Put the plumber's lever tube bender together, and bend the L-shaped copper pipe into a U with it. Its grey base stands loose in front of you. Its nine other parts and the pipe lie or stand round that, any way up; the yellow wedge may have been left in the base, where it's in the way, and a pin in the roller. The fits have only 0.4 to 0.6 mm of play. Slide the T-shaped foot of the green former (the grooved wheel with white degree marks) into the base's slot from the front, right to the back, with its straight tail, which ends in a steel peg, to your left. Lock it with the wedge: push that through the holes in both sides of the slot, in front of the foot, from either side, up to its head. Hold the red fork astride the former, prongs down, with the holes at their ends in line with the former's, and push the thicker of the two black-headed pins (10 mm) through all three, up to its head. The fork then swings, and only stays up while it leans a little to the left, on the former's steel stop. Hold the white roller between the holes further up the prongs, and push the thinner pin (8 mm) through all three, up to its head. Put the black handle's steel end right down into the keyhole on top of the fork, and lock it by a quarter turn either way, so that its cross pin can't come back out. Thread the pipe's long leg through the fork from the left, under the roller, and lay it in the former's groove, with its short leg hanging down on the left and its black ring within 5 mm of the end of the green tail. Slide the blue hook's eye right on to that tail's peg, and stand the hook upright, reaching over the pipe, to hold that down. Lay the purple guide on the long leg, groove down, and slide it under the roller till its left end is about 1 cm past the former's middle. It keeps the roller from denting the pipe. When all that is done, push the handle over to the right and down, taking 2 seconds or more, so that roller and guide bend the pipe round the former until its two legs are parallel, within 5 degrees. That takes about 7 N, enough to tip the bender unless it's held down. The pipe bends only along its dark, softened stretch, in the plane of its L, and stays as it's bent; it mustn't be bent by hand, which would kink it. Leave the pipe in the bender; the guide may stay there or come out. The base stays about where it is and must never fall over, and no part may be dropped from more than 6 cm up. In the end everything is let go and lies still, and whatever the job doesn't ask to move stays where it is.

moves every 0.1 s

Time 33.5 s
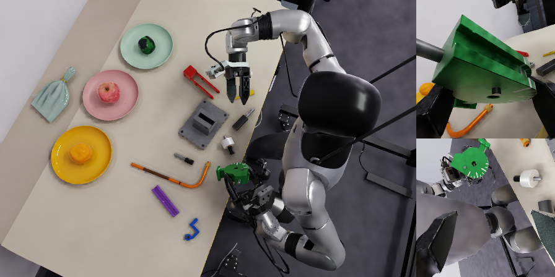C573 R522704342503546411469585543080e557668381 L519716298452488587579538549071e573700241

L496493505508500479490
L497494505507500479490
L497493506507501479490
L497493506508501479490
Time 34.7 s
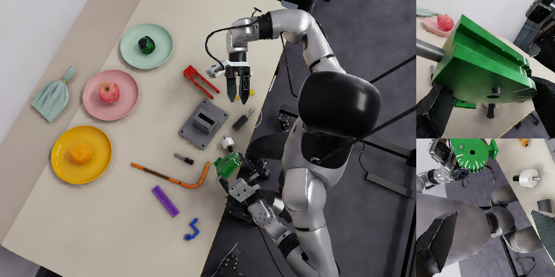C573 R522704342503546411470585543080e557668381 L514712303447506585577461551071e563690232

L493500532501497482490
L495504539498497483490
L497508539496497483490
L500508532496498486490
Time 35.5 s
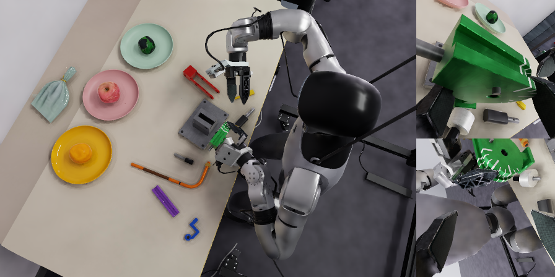C573 R522704342503546411470585543081e557668381 L509715325446529579554440559071e545711246

L498504512498499496490
L497502510499499497490
L496501509499498498490
L495498510500498499490
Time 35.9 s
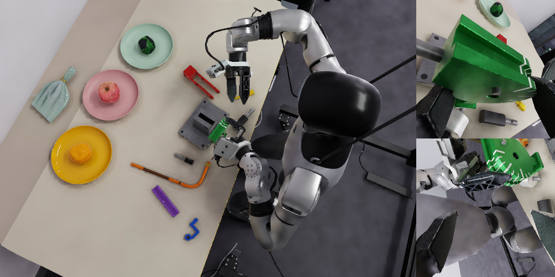C573 R522704342503546411470585543081e557668381 L509718330447536577548438562071e541714252

L496499509500499499490
L496498509500499499490
L496498509501499499490
L495498509501499499490
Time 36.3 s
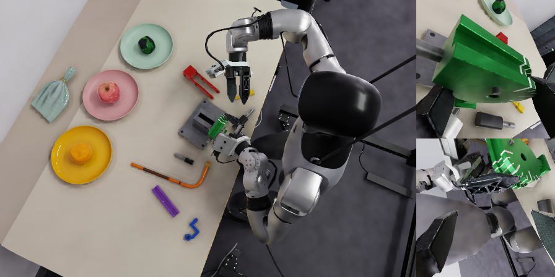C573 R522704342503546411470585543081e557668381 L509719332448540576545437564071e540716256

L495497506
L496496504
L497495502
L497494502502499502490
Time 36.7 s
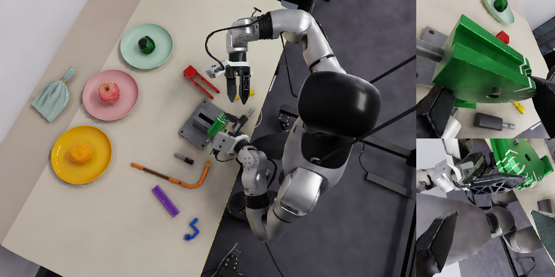C573 R522704342503546411470585543081e557668381 L508719333448541575543437565071e539716257

L497494502502499502490
L497494502502500503490
L497495501502500503490
L497496501
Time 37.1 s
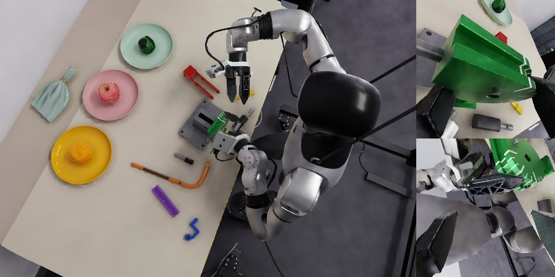C573 R522704342503546411470585543081e557668381 L508718334448540576544436563071e539717258

L497497500
L498499500
hold
hold
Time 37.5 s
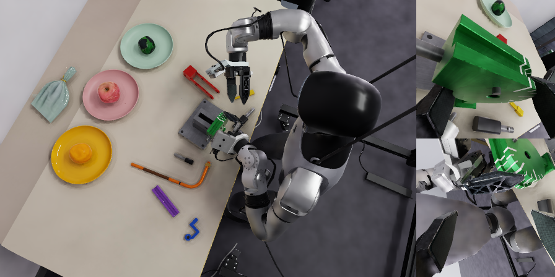C573 R522704342503546411470585543081e557668381 L508718334447539576545437563071e539717258

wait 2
L500499500
L500498501
L500498501501500499490
L500498501
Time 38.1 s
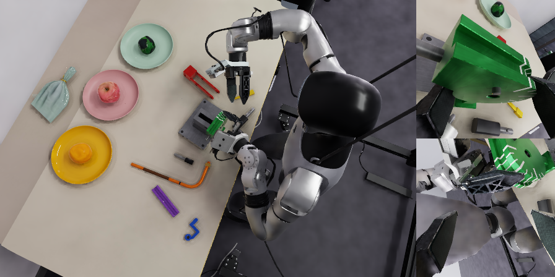C573 R522704342503546411470585543081e557668381 L507717334447538576545437563071e539717258

L500499502
L500499502
hold
hold
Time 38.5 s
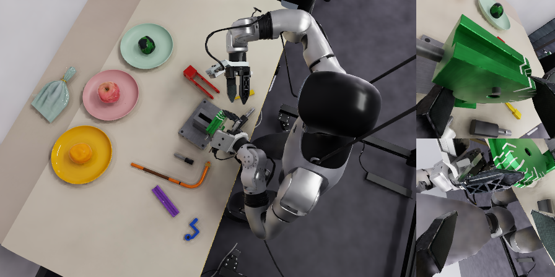C573 R522704342503546411470585543081e557668381 L507717335447537576544436563071e538717259

hold
hold
L500501501
L499501501
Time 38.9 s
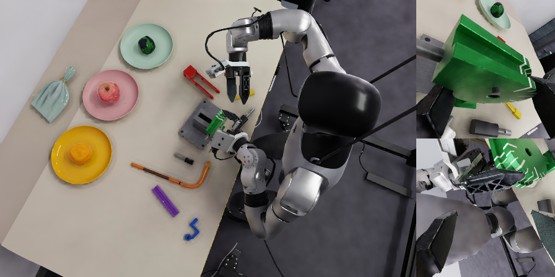C573 R522704342503546411470585543081e557668381 L507717335447538576544436563071e538717259

L498501502
L498500501
L498500502
L498500501
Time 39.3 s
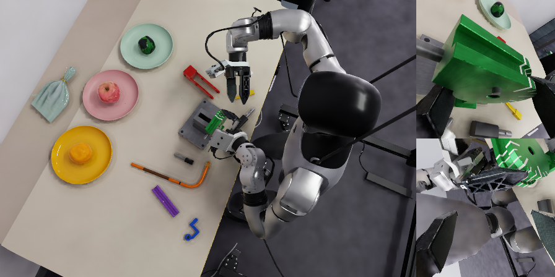C573 R522704342503546411470585543081e557668381 L506717335447538576544436563071e538717259

L497500502
L498499502
L497499502
L496499503
